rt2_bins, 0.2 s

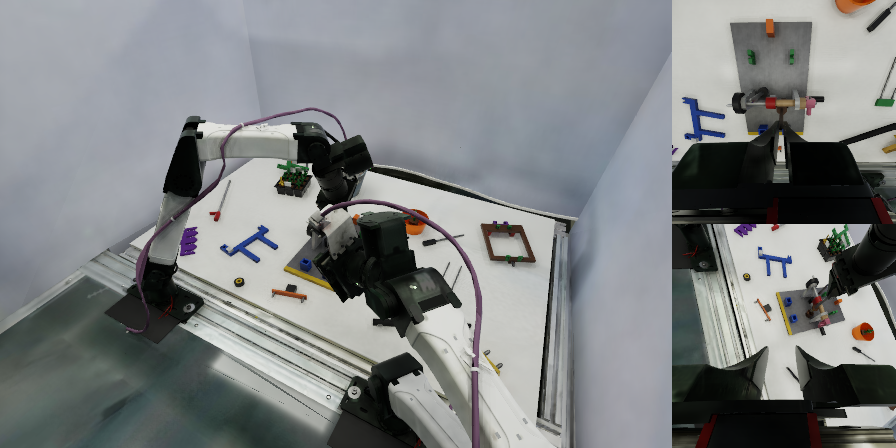R 120 -123 194, 38 81 -45, 92 -29 26, 43. L 320 -18 146, 50 1 -87, 0 -100 -1, 8. Camera -290 -340 692, 68 37 -63, 47 -88 -1

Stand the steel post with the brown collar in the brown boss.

0 128 128 128 128 128 128 128 128 128 127 128 128 128 255
